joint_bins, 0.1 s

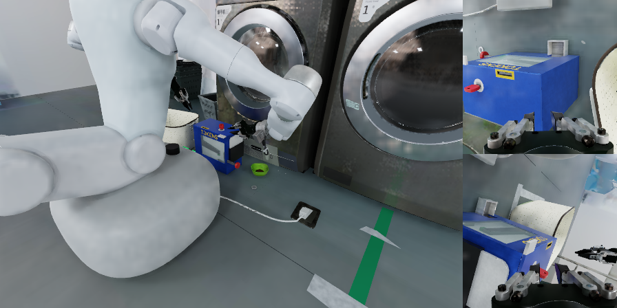R joints -21 32 -48 83 -84 29 43, 387 -76 288, 6 95 -31, -32 31 89, 21. L joints 12 -11 40 -101 55 -46 14, 426 261 322, 21 -52 -83, 0 85 -53, 22. Camera -395 -740 728, 67 56 -49, 64 -77 0

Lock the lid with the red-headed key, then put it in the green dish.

139 132 127 130 115 136 125 53 128 128 128 128 128 128 128 59
